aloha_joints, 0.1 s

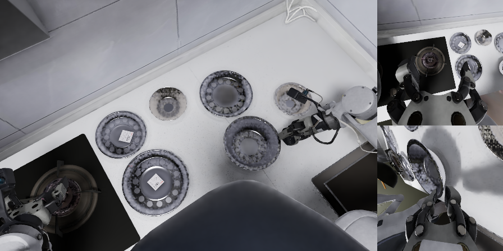R joints -126 -24 121 -92 27 0 71, 288 -418 60, 26 64 -72, -29 -66 -69, 17. L joints 64 -52 -85 -133 49 26 -87, 445 225 270, 72 -20 -66, -18 -98 10, 100. Camera 172 3 938, 32 -20 -93, -52 -85 0
[1.121, -0.916, -1.479, -2.330, 0.849, 0.453, -1.511, 0.83, -2.199, -0.412, 2.116, -1.604, 0.466, -0.009, 1.233, 0.14]

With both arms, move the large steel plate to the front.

[1.029, -0.839, -1.430, -2.271, 0.684, 0.522, -1.530, 0.61, -2.230, -0.422, 2.215, -1.643, 0.464, 0.041, 1.290, 0.20]
